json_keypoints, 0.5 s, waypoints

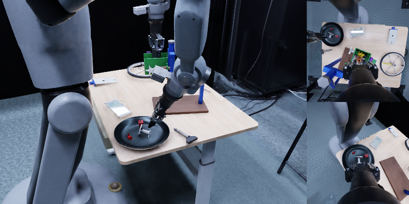R 274 -141 74, -25 43 -86, 58 78 22, 33. L 413 138 201, 0 -3 -100, -6 100 -3, 27. Camera -24 -905 628, 33 81 -49, 93 -38 -1
{"right": {"points": [304.4, -193.1, 178.0, 258.6, -161.7, 68.4, 289.2, -120.3, 80.2]}, "left": {"points": [412.4, 141.4, 320.9, 411.1, 161.4, 200.2, 414.1, 114.4, 201.6]}}

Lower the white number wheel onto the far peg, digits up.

{"right": {"points": [306.6, -199.1, 170.4, 258.4, -168.4, 61.6, 287.6, -125.8, 73.6]}, "left": {"points": [412.3, 141.5, 320.8, 410.9, 161.8, 200.1, 414.0, 114.1, 201.5]}}
